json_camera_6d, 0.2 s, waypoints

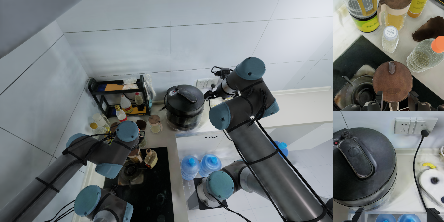R 264 -67 716, -2 22 97, 99 -9 4, 87. L -190 207 735, -17 45 88, 72 -55 42, 40. Camera 911, -3 -64 -77
{"right": {"position": [0.264, -0.067, 0.716], "rotation": [-0.101, -0.970, 0.221, 0.995, -0.094, 0.040], "gripper": 0.087}, "left": {"position": [-0.190, 0.207, 0.735], "rotation": [-0.675, -0.701, 0.230, 0.718, -0.553, 0.422], "gripper": 0.040}}

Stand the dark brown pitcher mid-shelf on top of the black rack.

{"right": {"position": [0.264, -0.067, 0.716], "rotation": [-0.101, -0.970, 0.221, 0.995, -0.094, 0.040], "gripper": 0.087}, "left": {"position": [-0.182, 0.233, 0.754], "rotation": [-0.717, -0.663, 0.216, 0.674, -0.580, 0.457], "gripper": 0.039}}
